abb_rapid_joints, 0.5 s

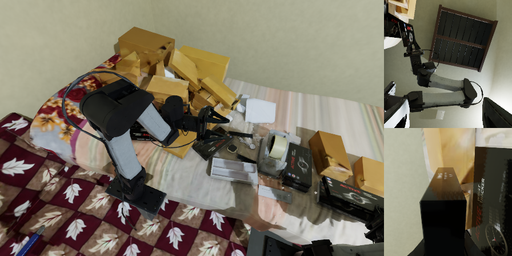R joints -67 104 18 50 -55 59, 241 -502 138, 93 -12 -34, -34 4 -94, 19. L joints -15 94 23 75 66 -108, 263 48 284, 14 -99 3, 25 6 97, 66. Camera -140 9 755, 60 23 -77, 37 -93 1
T_ROB_R: MoveAbsJ [-67.3,103.8,17.7,49.7,-54.6,59.0], vmax, fine, tool0;
T_ROB_R: g_MoveTo 19.5;
T_ROB_L: MoveAbsJ [-14.9,93.8,22.5,75.2,66.5,-108.2], vmax, fine, tool0;
T_ROB_L: g_MoveTo 65.7;

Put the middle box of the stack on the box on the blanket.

T_ROB_R: MoveAbsJ [-67.4,109.2,18.9,55.2,-51.6,60.4], vmax, fine, tool0;
T_ROB_R: g_MoveTo 0.0;
T_ROB_L: MoveAbsJ [-14.9,93.7,22.0,74.6,66.6,-108.2], vmax, fine, tool0;
T_ROB_L: g_MoveTo 66.4;
